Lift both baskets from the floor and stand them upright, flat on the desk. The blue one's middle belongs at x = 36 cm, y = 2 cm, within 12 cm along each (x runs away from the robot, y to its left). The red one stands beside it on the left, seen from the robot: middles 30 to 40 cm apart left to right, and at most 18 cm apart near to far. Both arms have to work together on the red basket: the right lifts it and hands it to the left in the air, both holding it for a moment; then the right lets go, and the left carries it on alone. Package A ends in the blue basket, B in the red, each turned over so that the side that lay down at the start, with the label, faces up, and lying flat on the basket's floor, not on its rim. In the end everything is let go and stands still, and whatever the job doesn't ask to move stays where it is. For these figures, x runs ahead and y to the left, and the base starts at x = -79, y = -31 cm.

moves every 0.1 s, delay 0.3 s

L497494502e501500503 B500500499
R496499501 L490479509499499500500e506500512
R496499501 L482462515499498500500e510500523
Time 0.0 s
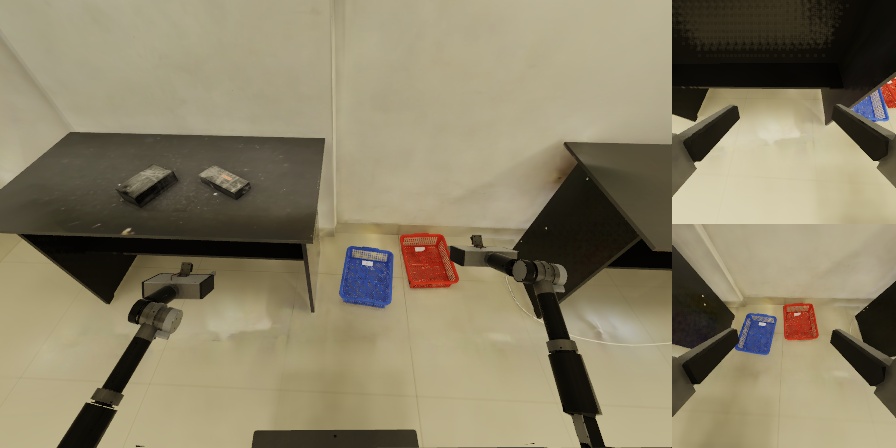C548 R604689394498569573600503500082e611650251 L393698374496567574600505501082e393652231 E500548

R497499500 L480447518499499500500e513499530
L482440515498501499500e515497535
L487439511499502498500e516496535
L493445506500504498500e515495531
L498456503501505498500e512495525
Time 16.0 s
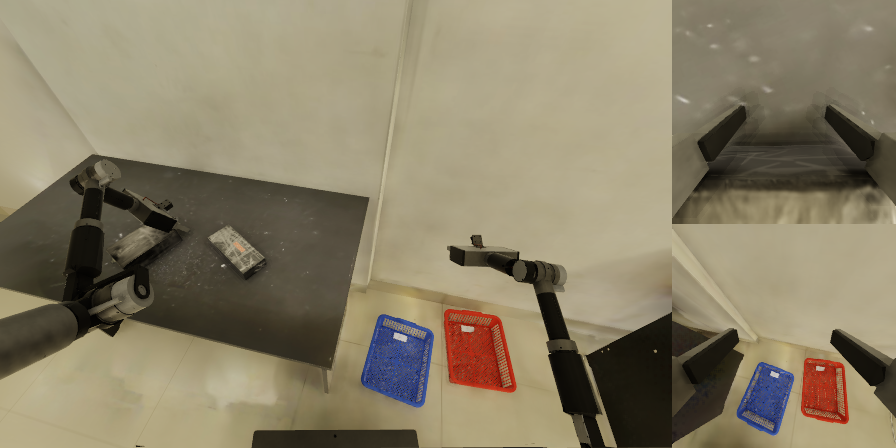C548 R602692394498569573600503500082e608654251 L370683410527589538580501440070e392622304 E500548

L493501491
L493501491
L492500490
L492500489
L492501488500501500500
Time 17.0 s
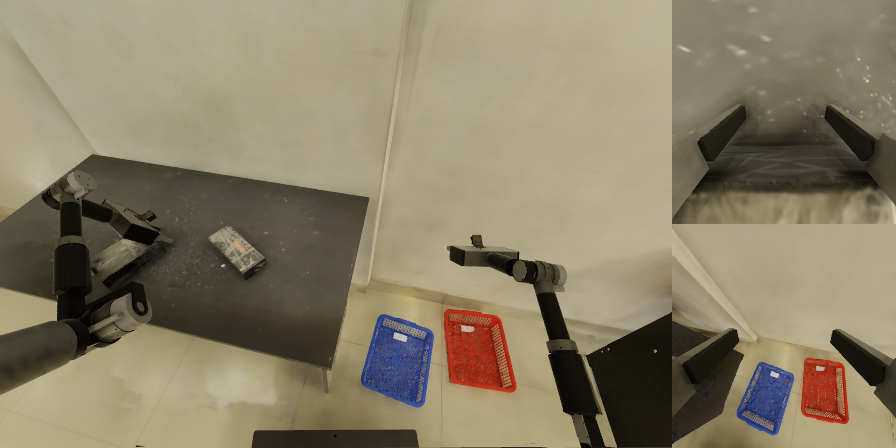C548 R602692394498569573600503500082e608654251 L362684399528588538580501440070e391628298 E500548

L491501488
L492500488
L494500491
L493501492
L492501490
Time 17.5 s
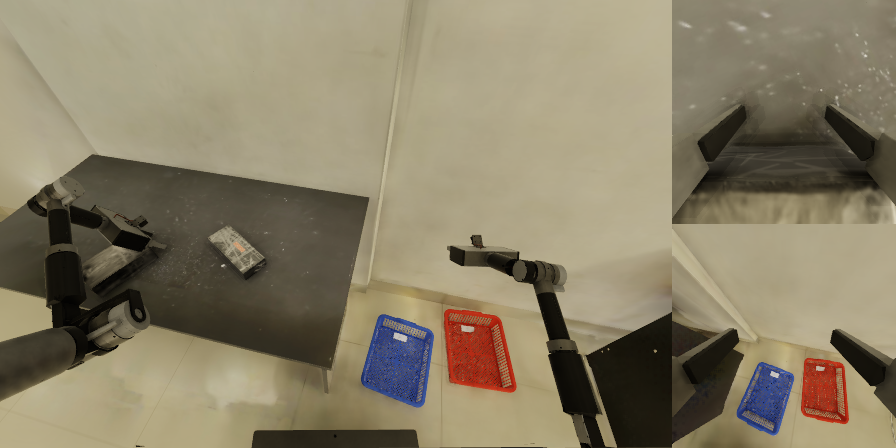C548 R602692394498569573600503500082e608654251 L358683393528589537580501440070e390631295 E500548

L491500488
L491500488
L491501489500501500500
L493501492
L493500491
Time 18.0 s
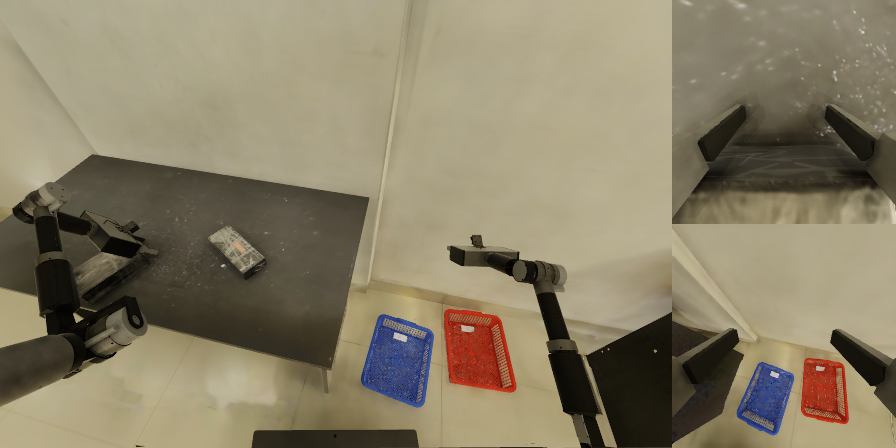C548 R602692394498569573600503500082e608654251 L354683388528588537580501440070e388633292 E500548

L492500489
L491501489
L491500489
L492500488
L493500491
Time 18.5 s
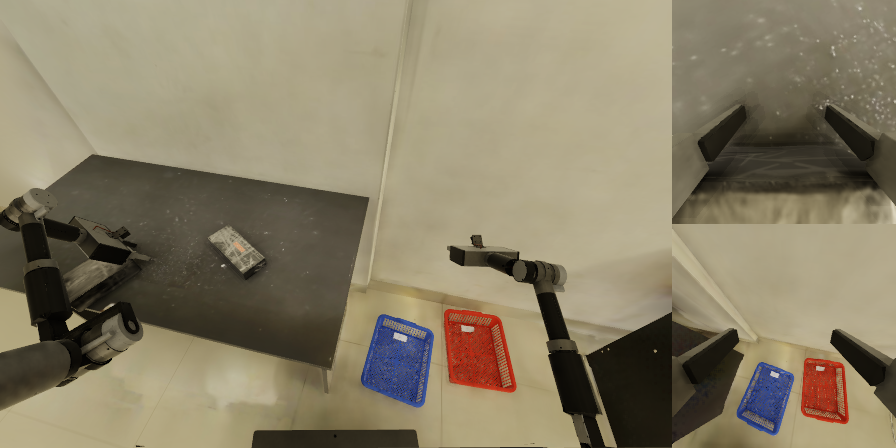C548 R602692394498569573600503500082e608654251 L350684382528588537579501439070e387634289 E500548

L493501491
L492501490
L491500489
L491500488
L492501489
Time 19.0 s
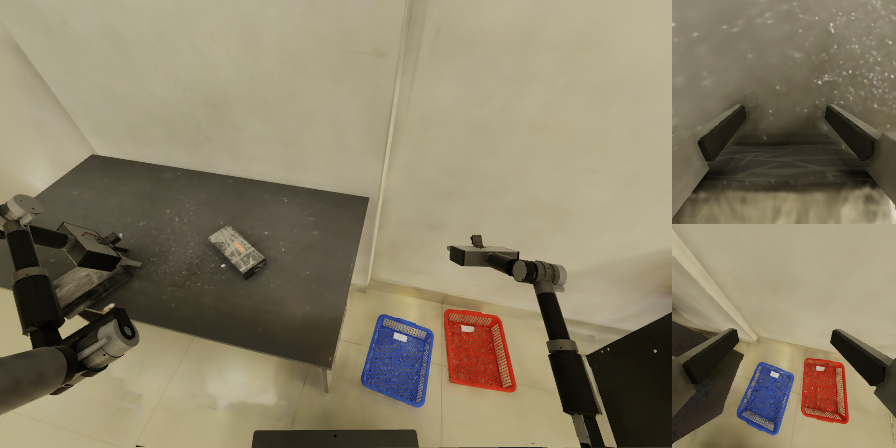C548 R602692394498569573600503500082e608654251 L346684377528588537579501439070e385636287 E500548

L493501491
L493500492
L493500491500501500500
L497494495
L500489500
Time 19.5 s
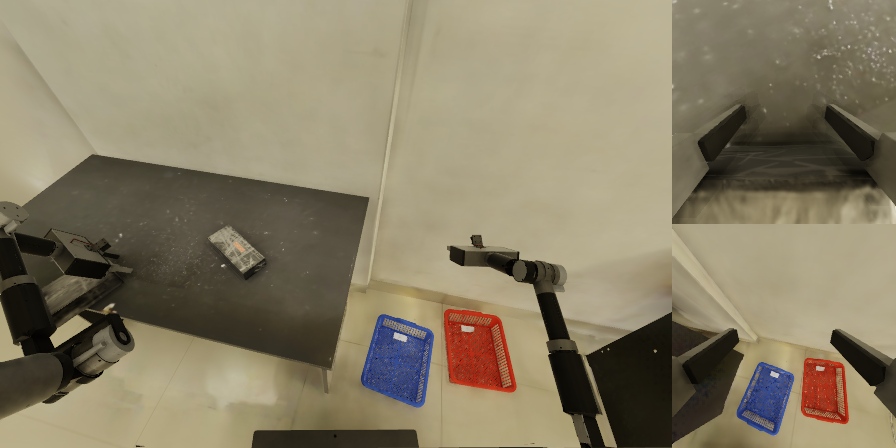C548 R602692394498569573600503500082e608654251 L342684372528588537579501439070e384637285 E500548

L502487503
L502486504
L502487504
L502487504
L503487504
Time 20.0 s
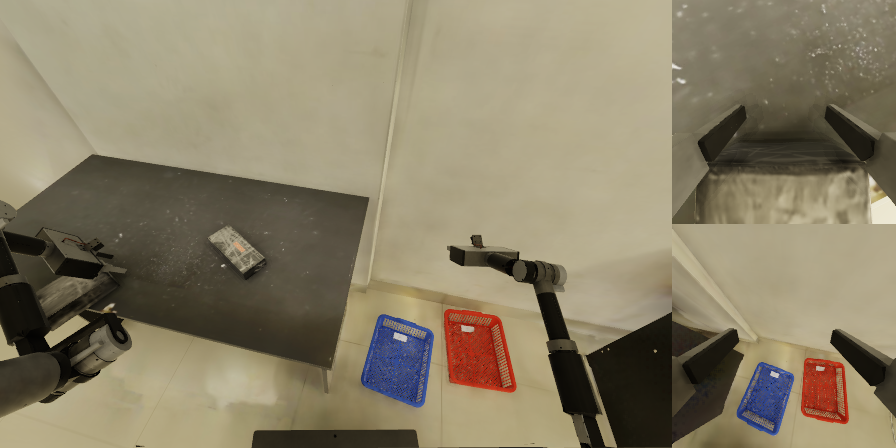C548 R602692394498569573600503500082e608654251 L341679371528589537579500438070e383636285 E500548

L501486502500500500512
L500486500500500500512
L500486501
L500486501
L500486500
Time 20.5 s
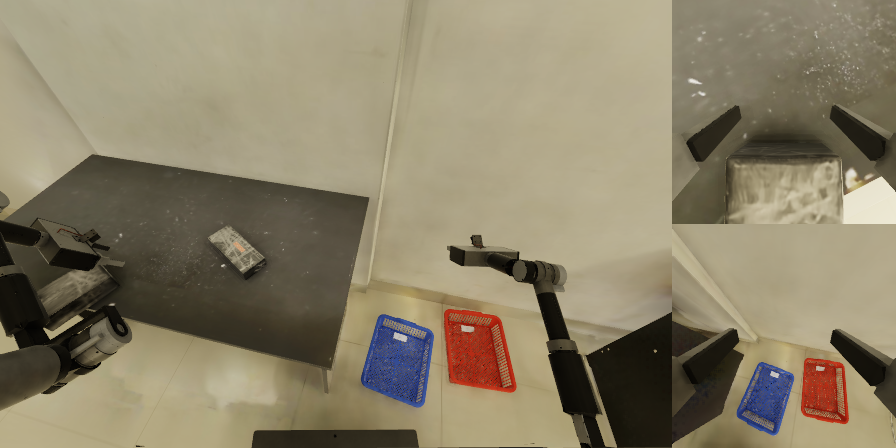C548 R602692394498569573600503500082e608654251 L342672372529589537578500438081e382634288 E500548

L500486500
L499486501
L499492501
L500498500
hold
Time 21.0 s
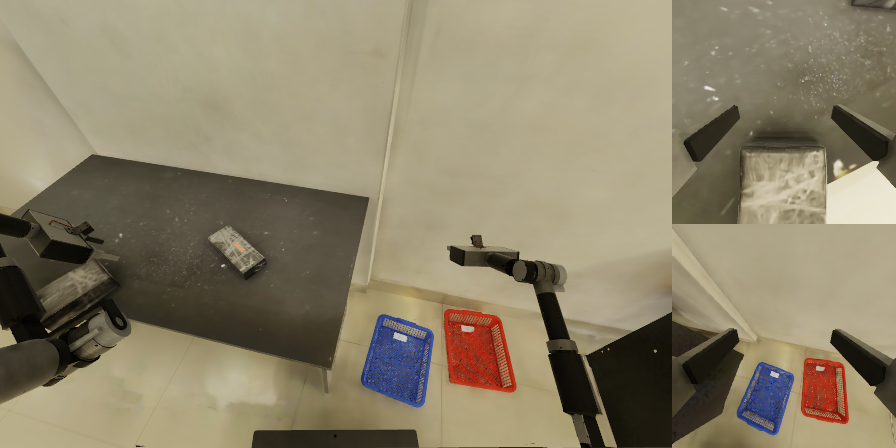C548 R602692394498569573600503500082e608654251 L342664372529589537578500438081e382633290 E500548

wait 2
L509502504e504500501
L533509515498501500500e515503501
L565516527496503501500e529505502
L595519535496504501500e541506501
L618515537497505501500e550506500
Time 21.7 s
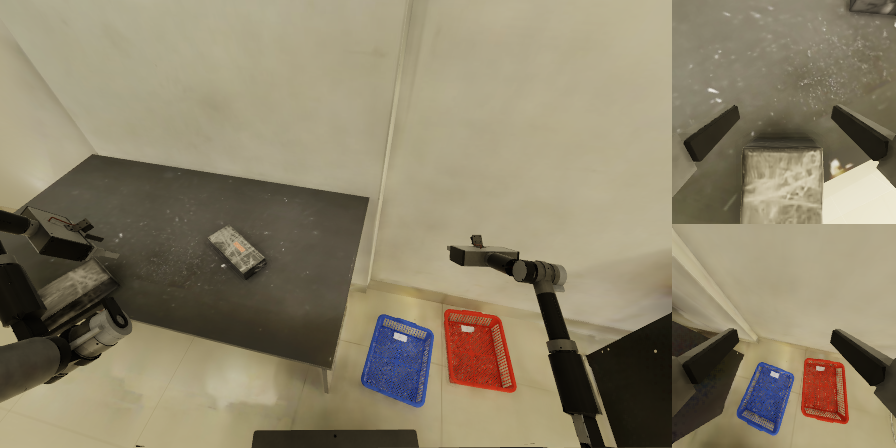C548 R602692395498569573600503500082e608654251 L347665375528589536579500438081e387633291 E500548

L631508532499506501500e554503498
L634499526502506499500e553501496
L623492517504505498500e548499495
L599487510504504498500e538498495
L560491503502503499500e523498497
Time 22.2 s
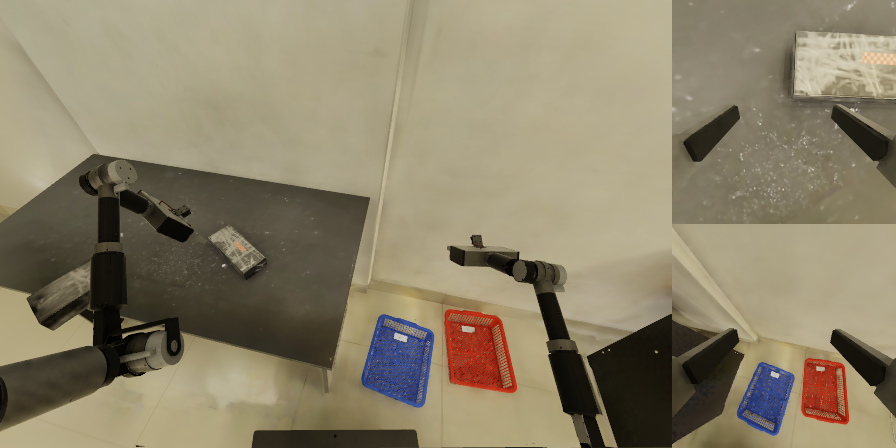C548 R602692394498569573600503499082e608654251 L409670394529590531574499433081e408635291 E500548

L523496500e509499499
L504499500
hold
hold
hold
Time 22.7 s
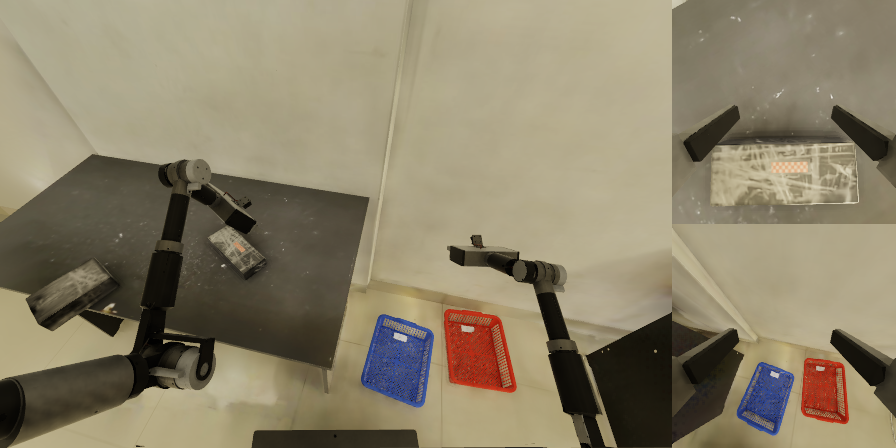C548 R602692394498569573600503499082e608654251 L438667397532589534571501430081e420634290 E500548

L501506499
L501512499
L501514499e479508495
L501514499e473509496
L497510498
L499508499
L501512500e484505497
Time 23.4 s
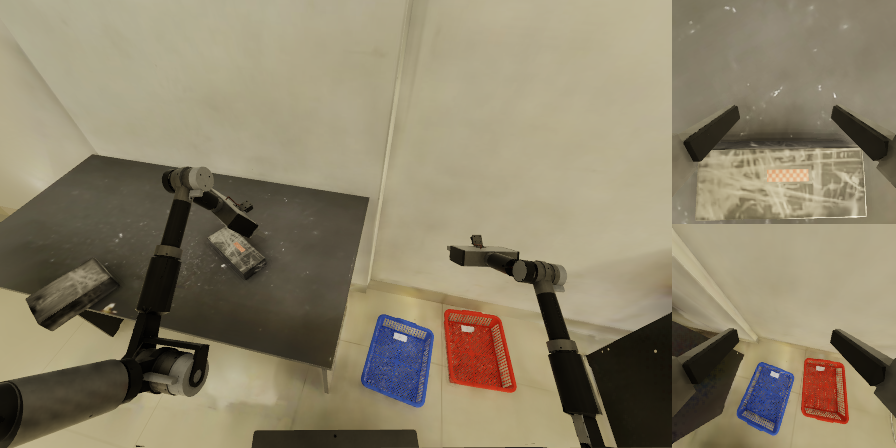C548 R602692394498569573600503500082e608654251 L438672397532589534572501430081e416636288 E500548

L501514499e479505496
L498515498
L499508499
L500508499
L500512500e486503498
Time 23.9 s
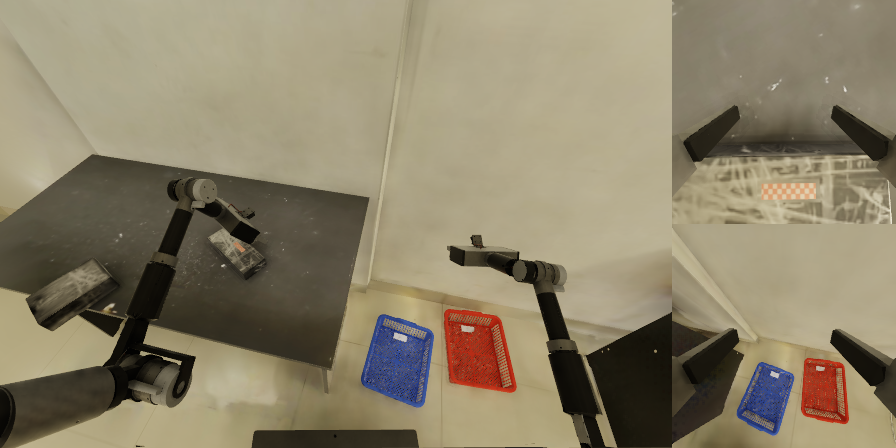C548 R602692394498569573600503500082e608654251 L438678396532589534572501430081e409639287 E500548

L500514499e483503498
L498510499
L495504496
L492501492
L490500490e486506491
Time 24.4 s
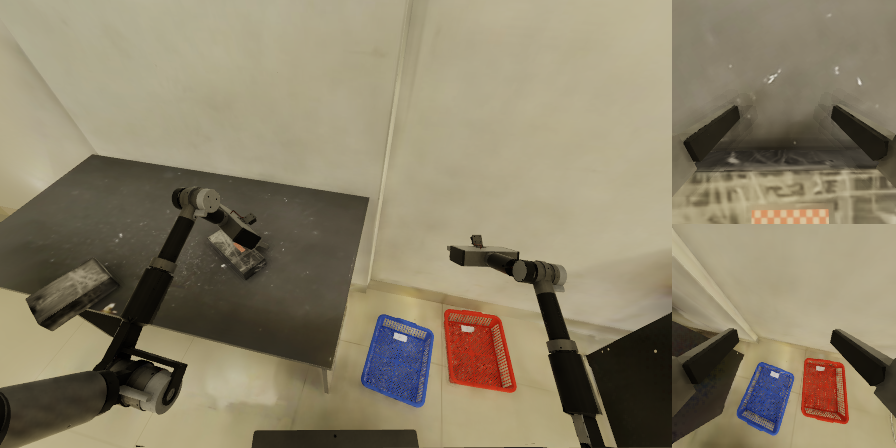C548 R602692394498569573600503500082e608654251 L438684396532589533571501430081e404640285 E500548

L490500490e485505491
L491501492
L492501491
L490500490
L490500490
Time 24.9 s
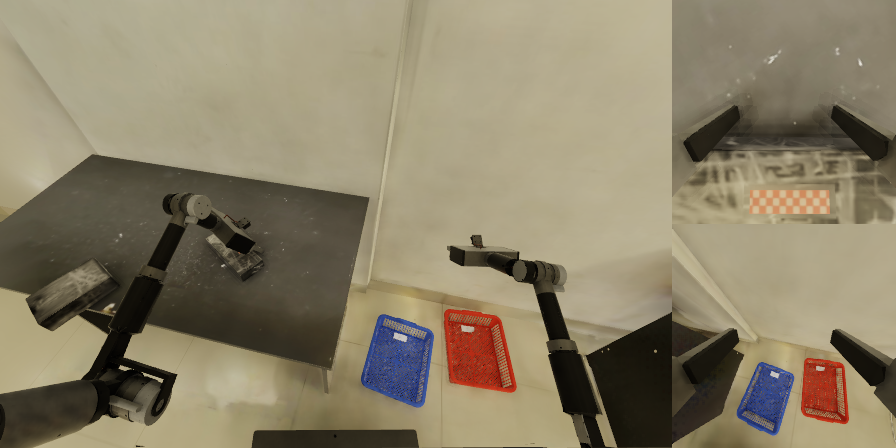C548 R602692394498569573600503500082e608654251 L434683392532588534572501430081e400642281 E500548

L490501490
L490501490
L491501491
L491501491
L490500491
